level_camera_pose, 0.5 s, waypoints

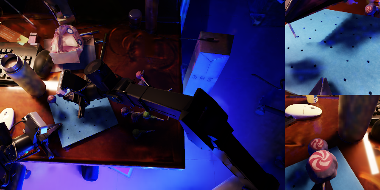R -251 705 312, -89 46 2, 4 4 100, 2. L -280 750 227, 70 37 61, 66 -1 -75, 0. Camera 766, 0 91 41, 100 0 0
R437676328411546502504504600002 L430687307570537561566499425000

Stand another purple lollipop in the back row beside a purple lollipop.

R433677328410544502503501600000 L430689306569539561567498425000
